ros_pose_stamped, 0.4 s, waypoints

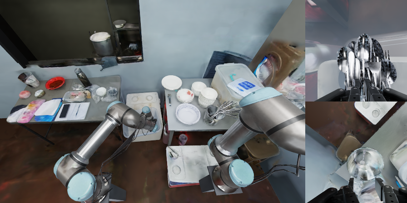R 276 -880 452, 17 -20 -97, 76 65 0, 42. L 625 17 -353, 1 -19 -98, -1 98 -19, 12. Camera -97 50 971, 62 -3 -78, -7 -100 -1
right_pose: {position: {x: 0.2759, y: -0.8804, z: 0.4518}, orientation: {x: 0.418, y: 0.899, z: -0.054, w: 0.119}}
right_gripper: {position: 0.0421}
left_pose: {position: {x: 0.6255, y: 0.0173, z: -0.3535}, orientation: {x: -0.005, y: 0.996, z: -0.093, w: 0.003}}
left_gripper: {position: 0.0118}

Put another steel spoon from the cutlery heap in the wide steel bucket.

right_pose: {position: {x: 0.2759, y: -0.8801, z: 0.4517}, orientation: {x: 0.418, y: 0.899, z: -0.054, w: 0.119}}
right_gripper: {position: 0.0423}
left_pose: {position: {x: 0.6270, y: 0.0159, z: -0.3538}, orientation: {x: -0.005, y: 0.996, z: -0.094, w: 0.004}}
left_gripper: {position: 0.0121}
